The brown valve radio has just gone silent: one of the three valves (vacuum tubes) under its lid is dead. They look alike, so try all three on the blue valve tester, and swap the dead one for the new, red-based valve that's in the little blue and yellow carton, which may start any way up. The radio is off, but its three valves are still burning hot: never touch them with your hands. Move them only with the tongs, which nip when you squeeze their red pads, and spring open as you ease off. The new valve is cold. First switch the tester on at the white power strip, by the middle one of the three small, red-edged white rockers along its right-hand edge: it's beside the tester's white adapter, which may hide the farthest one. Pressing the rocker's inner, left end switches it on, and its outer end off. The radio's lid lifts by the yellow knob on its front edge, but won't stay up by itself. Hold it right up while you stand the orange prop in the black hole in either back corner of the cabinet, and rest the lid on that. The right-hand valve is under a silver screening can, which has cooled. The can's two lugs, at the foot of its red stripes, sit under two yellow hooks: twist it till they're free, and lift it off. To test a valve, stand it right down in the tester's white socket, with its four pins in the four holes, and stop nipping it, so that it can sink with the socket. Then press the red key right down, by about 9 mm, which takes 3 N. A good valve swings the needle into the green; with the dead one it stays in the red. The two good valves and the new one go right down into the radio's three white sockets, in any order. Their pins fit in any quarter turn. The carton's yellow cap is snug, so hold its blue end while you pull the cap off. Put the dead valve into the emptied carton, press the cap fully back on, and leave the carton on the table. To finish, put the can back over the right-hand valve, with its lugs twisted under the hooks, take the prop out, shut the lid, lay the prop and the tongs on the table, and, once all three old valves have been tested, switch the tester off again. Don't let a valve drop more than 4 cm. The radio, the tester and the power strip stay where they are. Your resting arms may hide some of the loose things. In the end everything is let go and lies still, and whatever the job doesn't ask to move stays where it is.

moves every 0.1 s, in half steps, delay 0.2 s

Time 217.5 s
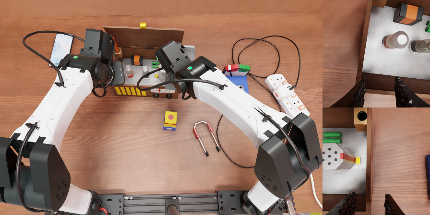C571 R517671331503588547600499495031 L463671331508592539599489505031

L475474507514512513500
L478472505512504508500
L480470504511500506500
L483468505511498504500
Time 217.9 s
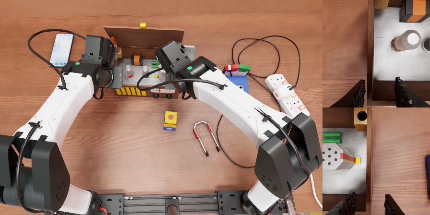C571 R517671331503588547600499495031 L461673331504591541600497495031

L483466507512498503500
L487472506510498502500
L493484503505500502500
L496496500
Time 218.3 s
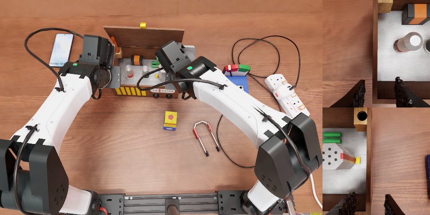C571 R517671331503588547600499495031 L459670332503589545600499496031

hold
hold
hold
hold
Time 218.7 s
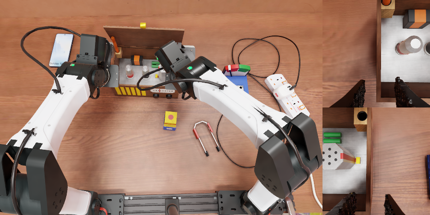C571 R517671331503588547600499495031 L459669332502589545600500495031

R497532508497500499500 L499532507496500500500
R494566516495498498500 L497562514494500501500
R495568518495498498500 L498574516492500501500
R505554511495498498500 L500580509487502501500
R508528508497498499500 L501550513496502500500
R511516506500498500500 L501524517502500499500
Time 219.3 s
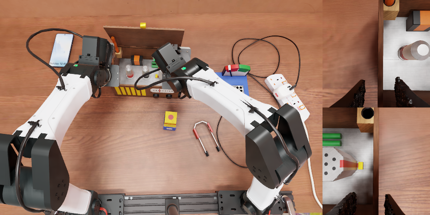C571 R514678335503588547600499495031 L459676335502589545600500496031

R514518503 L502518510
R517518499 L502520504
R518518497 L503522501
R518518497 L503522501
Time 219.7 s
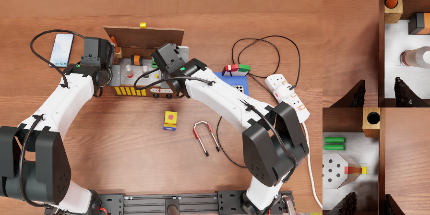C571 R513678336502587549600500496031 L458676337502588548600500495031

R518518497 L503522501
R518518497 L503522501
R515516495 L502518499
R509510496 L503508501
R504506498
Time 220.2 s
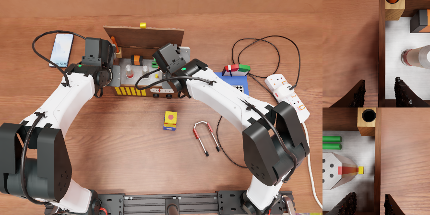C571 R515680336503588548600499496031 L458679337502589546600500495031

hold
hold
hold
R500500500500500500470 L503500501500500500470
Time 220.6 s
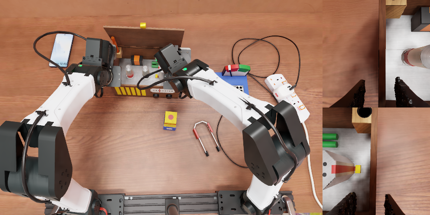C571 R515680336502588547600499496031 L458679337502589546600500495031

R500500500500500500470 L503498501502500499470
R499500498500500500490 L501498502502500499490
R497500499499500503494 L498498501500500500494
R497500499499500503494 L500498500500502500494
